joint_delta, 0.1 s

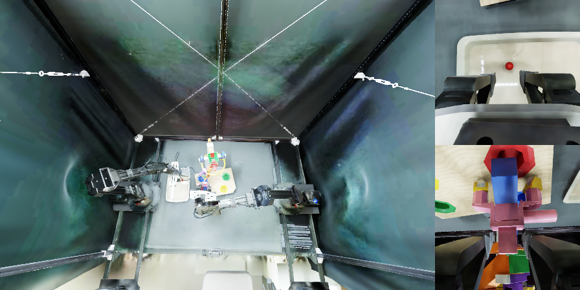R joints 10 48 -41 -43 95 -73, 55 73 117, 71 -5 -71, 9 100 2, 30. L joints 32 -16 55 -12 39 40, 114 246 58, 0 -27 -96, -100 0 0, 29. Camera -218 19 1240, 44 -2 -90, 1 -100 2

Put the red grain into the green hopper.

R500500500500500500501 L495503503500499495501
